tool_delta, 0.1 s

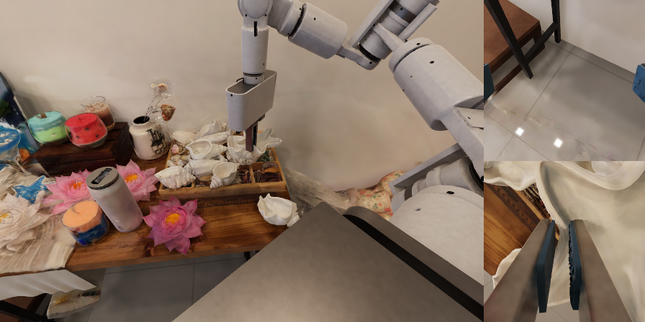R 26 353 460, 0 100 0, 55 0 83, 8. L -637 774 102, -45 67 58, 79 0 61, 94. Base. Head -38 42. Camera 510, 0 67 75, 100 0 0

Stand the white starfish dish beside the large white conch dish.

R488450497500505507492 L500500500 B500500500 E500500
